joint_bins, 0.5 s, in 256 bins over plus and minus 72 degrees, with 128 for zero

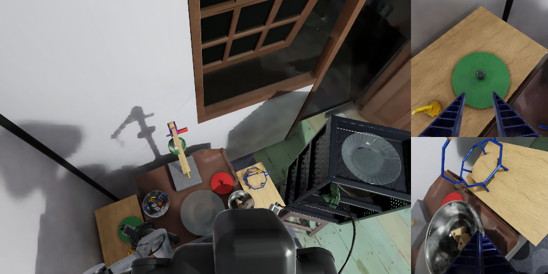R joints 21 -31 34 -115 28 29 7, 281 -167 103, 77 13 -62, -34 -74 -58, 4. L joints -1 51 -53 -109 -13 89 -40, 196 418 73, 30 64 -71, 91 -42 -1, 42. Camera 48 59 1342, 46 -1 -89, -4 -100 -1

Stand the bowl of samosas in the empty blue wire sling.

131 130 124 124 129 133 129 0 128 128 128 128 128 128 128 103
